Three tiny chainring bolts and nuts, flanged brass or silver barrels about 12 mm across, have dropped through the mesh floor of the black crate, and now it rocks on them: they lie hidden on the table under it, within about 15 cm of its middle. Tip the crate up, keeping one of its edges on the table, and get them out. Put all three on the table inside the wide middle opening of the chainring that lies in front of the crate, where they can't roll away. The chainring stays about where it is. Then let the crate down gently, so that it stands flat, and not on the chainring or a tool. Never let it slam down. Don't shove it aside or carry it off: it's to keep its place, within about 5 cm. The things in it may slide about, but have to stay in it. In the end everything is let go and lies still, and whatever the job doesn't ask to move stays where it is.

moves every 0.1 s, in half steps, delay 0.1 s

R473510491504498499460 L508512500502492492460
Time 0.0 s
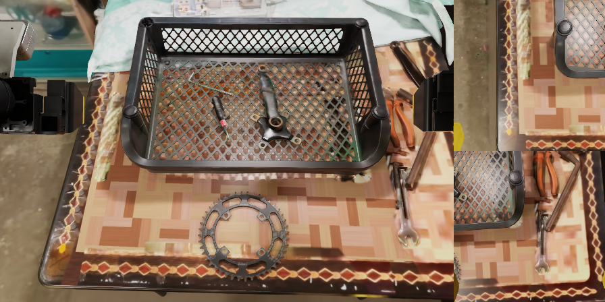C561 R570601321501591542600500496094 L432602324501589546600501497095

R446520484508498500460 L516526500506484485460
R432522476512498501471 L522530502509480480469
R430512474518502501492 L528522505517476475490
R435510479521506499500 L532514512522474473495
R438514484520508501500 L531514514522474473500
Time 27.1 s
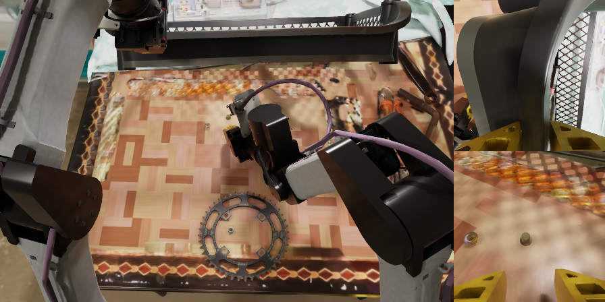C561 R498670362461555574588498548031 L469609366502590543503457590015

R483492510505494505500
R483494510505494505500
R485494509505494505500
R485496509505494505500
R485494509505494505500
R485496509505496505500
R485496509503496505500
R485496509503496505500
R486496507503496505500
R486496507503496505500
R486496507503496505500
R486496507503494505500
R486496507503494505500
R488496505503496505500
R490496506503496505500
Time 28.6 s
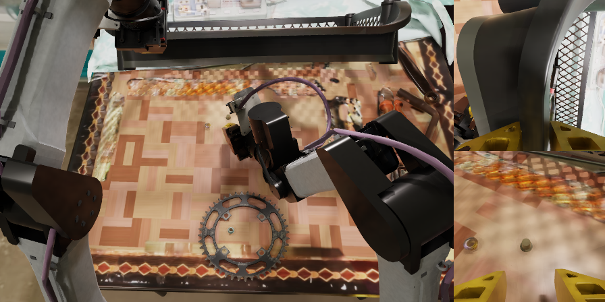C561 R497670363460554574587498549031 L469609366502590543503457590015

R490496506503496505500
R490496506503496505500
R490496506
R490496506
R492496506
R492496506
R492496506
R492496506
R480510530
R467522554
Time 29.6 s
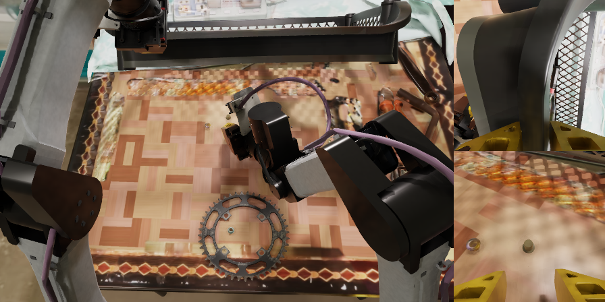C561 R496670364459553574587499549031 L469609366502590543503457590015

R471520548
R479524534
R486526521
R489532518
R494540509
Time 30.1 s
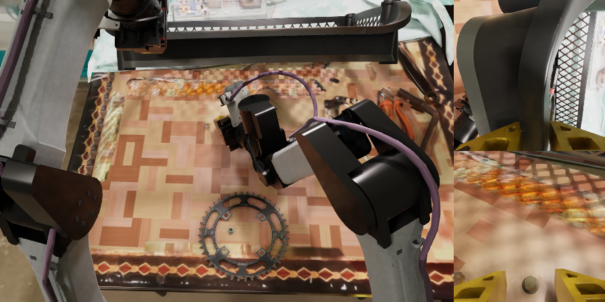C561 R492674371458552574587499550031 L469609366502590543503457590015

R498528501500500500476
R501528496497500497476
R504528493493500496487
R504528491493500496500
R504528491493500496500
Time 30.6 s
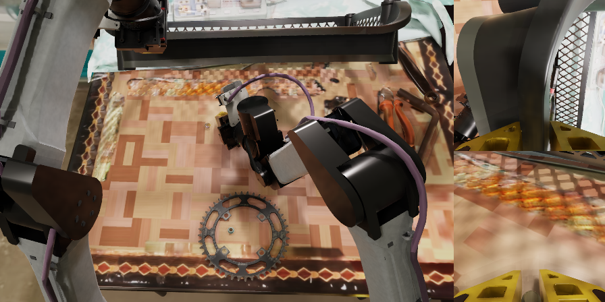C561 R490676374456548576586499551011 L469609366502590543503457590015

R504528491493500496500
R504528491493500496504
R504528491493500496500
R512488476491500496500
R520448462491500496500
R520450462491500496500
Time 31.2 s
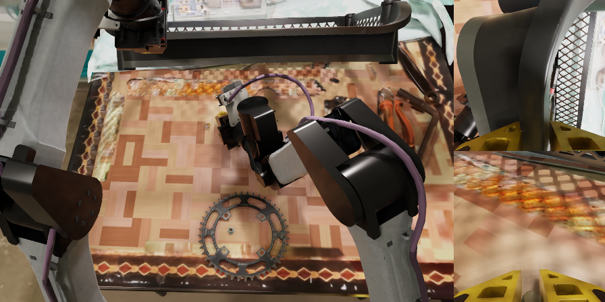C561 R491676373456549575586499551011 L469609366502590543503457590015

R512454476
R504470493
R504492491
R504492491
R504490493
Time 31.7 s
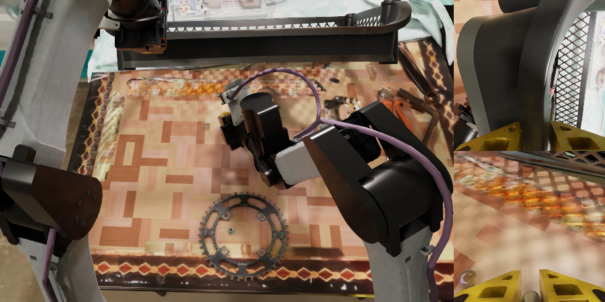C561 R492671370457552574586499551011 L469609366502590543503457590015

R503488495
R503486495
R503486495
R503486495
R503486495
R503486495
R503486495
R503484497
R500486500
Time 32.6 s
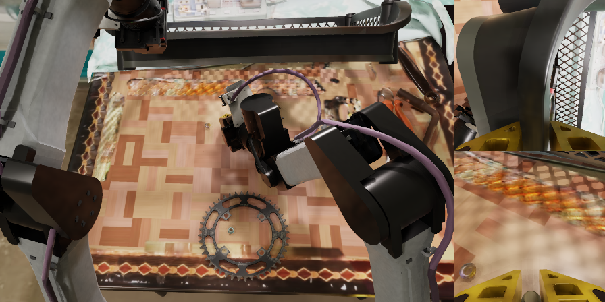C561 R493671369457553573586500551011 L469609366502590543503457590015

R500490500
R500492500
R500492500
R500492500
R500492500
R500492500
R500494500
hold
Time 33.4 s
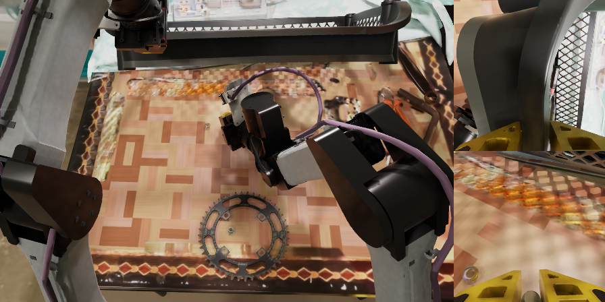C561 R493670369457552574586500550011 L469609366502590543503457590015

hold
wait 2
R503496472
R505492441
R504484420
R498474421502502501500
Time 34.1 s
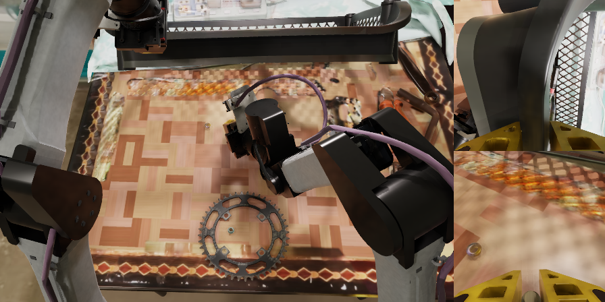C561 R496671363458555572586499551011 L469609366502590543503457590015

R493472424502502501500
R499478425500504500500
R504490422495504497500
R507500419491506496500
R507506417489506495500
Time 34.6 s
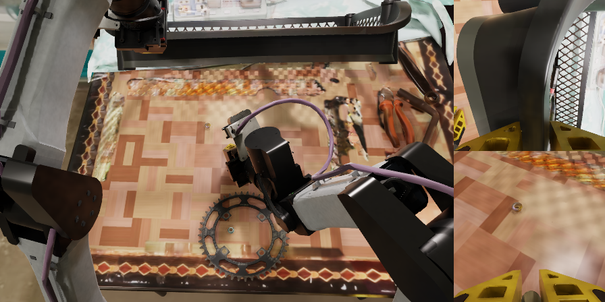C561 R496666345457556571585499552011 L469609366502590543503457590015

R510510414487506493500
R513512412487506493500
R514512415487508493500
R516520415486508492500
R518528416486508490500
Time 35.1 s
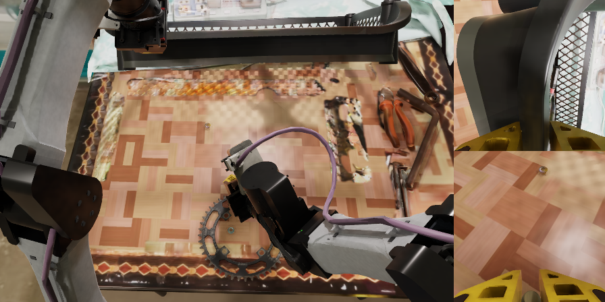C561 R496665327458561568585499553011 L469609366502590543503457590015

R520532416486508490500
R520546425488508491500
R519554435493510494500
R516554461495510495500
R510544486499510498500
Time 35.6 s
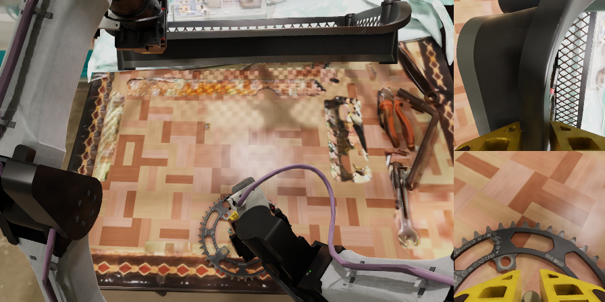C561 R499671311461567563584499554011 L469609366502590543503457590015

R500526506504510501500
R497518510505508503500
R498510508505506503514
R497506505503504503511
R497502505504504501507
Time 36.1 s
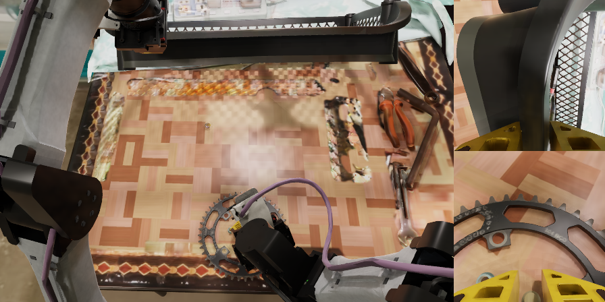C561 R500675310463567564586498552018 L469609366502590543503457590015

R499506504
R501508502
R499510502
R499480504
R500452508
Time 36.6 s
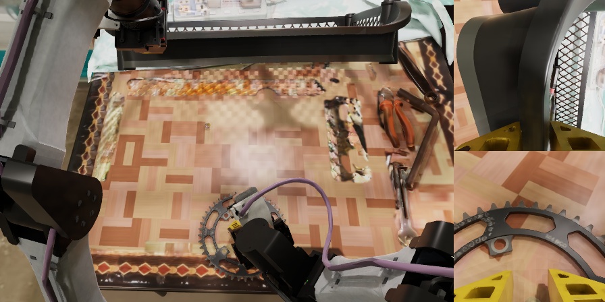C561 R499675310462566565586499551022 L469609366502590543503457590015

R491444535502504501509
R479452565506502502509
R483486564501502496506
R481512563500496492500
R472516567503494495500
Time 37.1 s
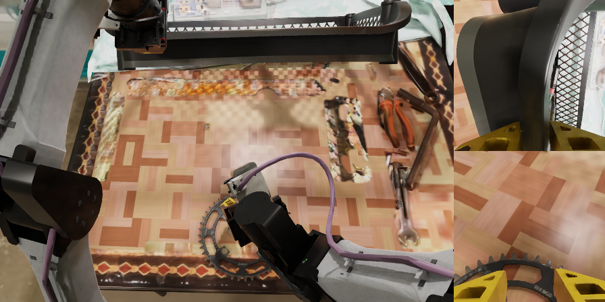C561 R497665319462563568588500548031 L469609366502590543503457590015

R465512578506494500500
R459504586511494505500
R455494592514494508500
R455492592514494508500
R455494592514494508500
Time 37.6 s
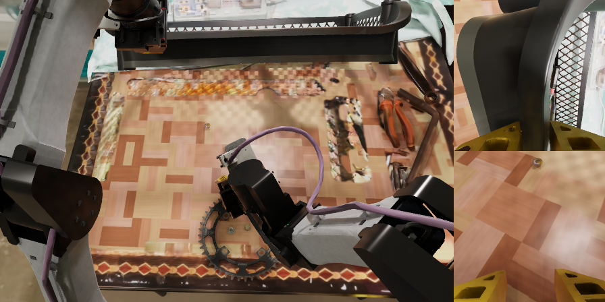C561 R494669334463562569588499548031 L469609366502590543503457590015

R458498590515494506500
R461502585513494505500
R470504560510494503500
R472502551508494502500
R474504543508496502500
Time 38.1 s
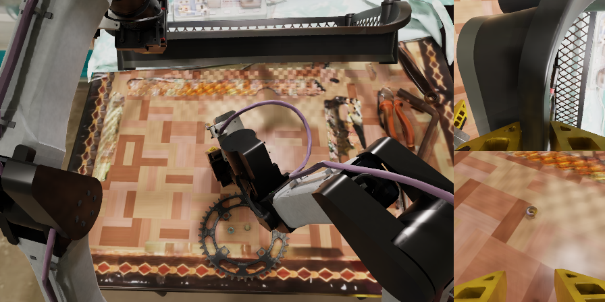C561 R489668348461557572588499548031 L469609366502590543503457590015

R476508545507496504500
R479512540506498502500
R483512535
R484508531
R484508529504496501500
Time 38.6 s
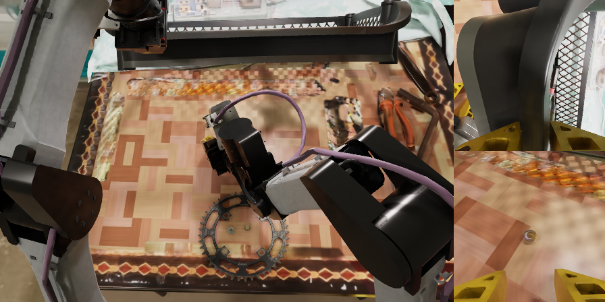C561 R486668355459554574587499549031 L469609366502590543503457590015

R487514528
R487518526502498501500
R486516523
R485514517
R488510513
